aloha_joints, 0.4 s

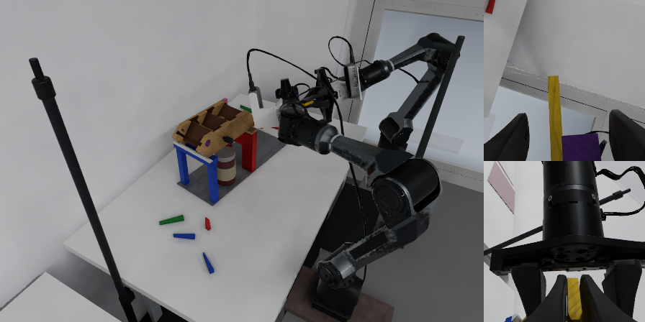R joints 39 71 -41 -50 -45 -22, 210 30 339, 31 95 8, 36 -19 91, 7. L joints -24 69 -56 -79 42 -19, 260 25 326, 38 -88 -28, 34 -15 93, 50. Camera -27 787 775, 38 -68 -63, -87 -49 0
[-0.412, 1.207, -0.970, -1.373, 0.738, -0.329, 0.57, 0.687, 1.244, -0.722, -0.878, -0.781, -0.389, 0.07]

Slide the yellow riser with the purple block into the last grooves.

[-0.401, 1.213, -0.968, -1.375, 0.769, -0.323, 0.56, 0.687, 1.244, -0.722, -0.878, -0.781, -0.389, 0.00]
